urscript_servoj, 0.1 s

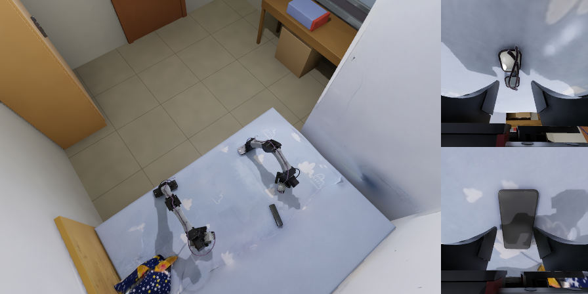R joints 6 137 114 -58 -20 -61, 480 -322 31, 11 35 -93, 93 -36 -2, 87. L joints 10 128 99 -63 0 57, 385 497 27, -4 -1 -100, -73 -68 4, 76. Camera 731 -286 2039, -38 21 -90, 48 88 0
servoj([0.1066, 2.3978, 1.9930, -1.0067, -0.3410, -1.0660]) # right
rq_move(1) # right
servoj([0.1752, 2.2399, 1.7202, -1.0954, 0.0031, 0.9941]) # left
rq_move(32) # left

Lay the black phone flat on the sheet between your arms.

servoj([0.0988, 2.4120, 1.9698, -0.9603, -0.3412, -1.0757]) # right
servoj([0.1690, 2.2681, 1.7111, -1.0252, 0.0069, 0.9968]) # left
rq_move(35) # left
